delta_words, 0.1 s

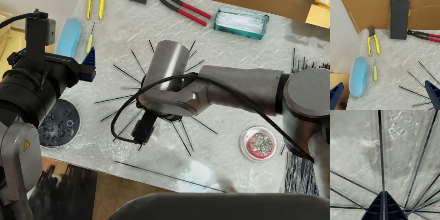R -10 814 219, -5 100 2, -89 -5 45, 2. L -201 597 298, 15 54 83, 98 1 -18, 101. Camera 860, 1 96 26, 100 -1 0

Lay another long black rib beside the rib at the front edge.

R up 20 near 11 ccw 1 close 2
